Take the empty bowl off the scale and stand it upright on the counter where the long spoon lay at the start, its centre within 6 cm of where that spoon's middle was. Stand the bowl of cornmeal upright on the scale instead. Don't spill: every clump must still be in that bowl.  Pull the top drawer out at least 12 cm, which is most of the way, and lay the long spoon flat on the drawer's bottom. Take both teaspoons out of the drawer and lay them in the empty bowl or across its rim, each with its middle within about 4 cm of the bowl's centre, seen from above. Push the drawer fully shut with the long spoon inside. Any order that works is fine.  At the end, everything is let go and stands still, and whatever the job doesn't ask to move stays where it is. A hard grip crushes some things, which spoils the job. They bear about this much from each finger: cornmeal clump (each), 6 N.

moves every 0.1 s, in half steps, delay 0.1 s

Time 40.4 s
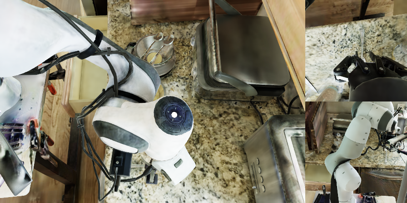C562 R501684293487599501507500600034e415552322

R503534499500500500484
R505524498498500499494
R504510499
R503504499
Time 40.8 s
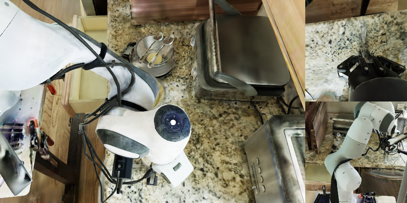C562 R502688293487599501507500600023e417555321

R501502498501500498476
R501502498501500498476
R500486500500500500480
R502470501500500500490
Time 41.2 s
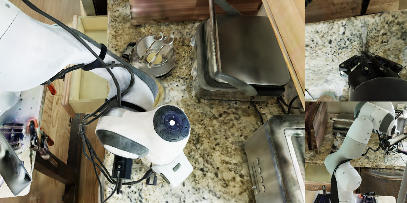C562 R502687292487599500507501600007e416554321

R501458503500500500493
R501458504502500501493
R499478504502500501493
R499494502
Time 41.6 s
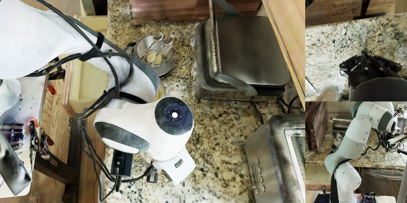C562 R502681292487599500507501600006e414552323

hold
hold
hold
hold
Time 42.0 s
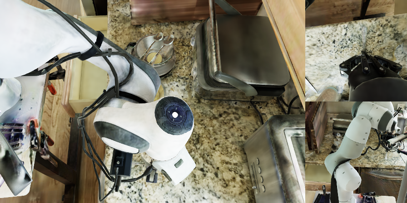C562 R502681292487599500507500600006e413550324

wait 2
R498478506500496500493
R493458512497492501493
R472440547497484503493
R457438578494478504493
R443456605494472506493
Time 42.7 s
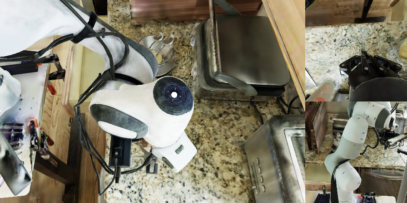C562 R498671301485599497495503600006e408545331

R439470610493468508493
R437490615495468509493
R437494613494466506493
R435500615495464507493
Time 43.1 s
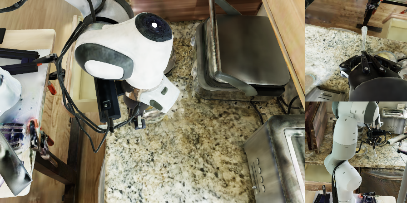C562 R485667325481598488469506595006e399536346

R435504615497464508493
R439510614499464508493
R440512612500464506493
R439516614502462505493
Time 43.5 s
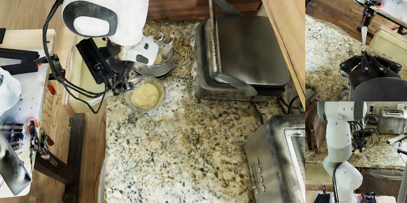C562 R472669350480596481443504582006e390533358

R440516612504462506493
R440520612507464505493
R442524613507464505493
R440528612509464503493
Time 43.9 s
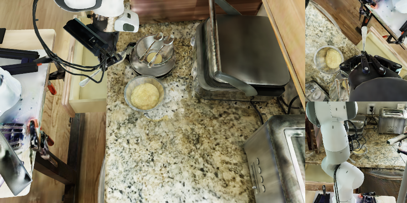C562 R458674378482596480420498560006e383532367

R440530612510464502493
R443532609511466500493
R443536609511466500493
R445546610511468500493
